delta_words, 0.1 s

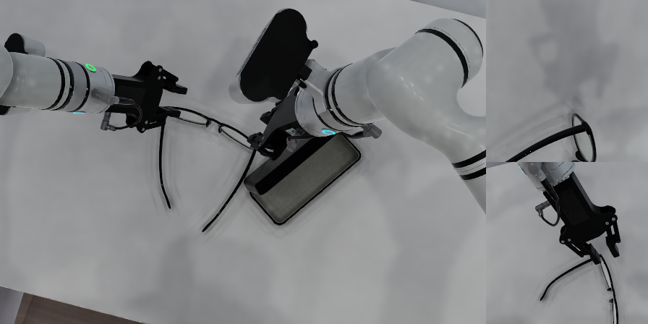R 26 834 294, -38 91 16, 49 5 87, 26. L -95 932 372, 56 79 24, 30 -46 84, 26. Camera 1034, 0 96 29, 100 0 0

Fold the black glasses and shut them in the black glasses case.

R left 2 away 2 tipright 2 L down 6 away 4 tipnear 4 ccw 3 tipleft 1 close 1
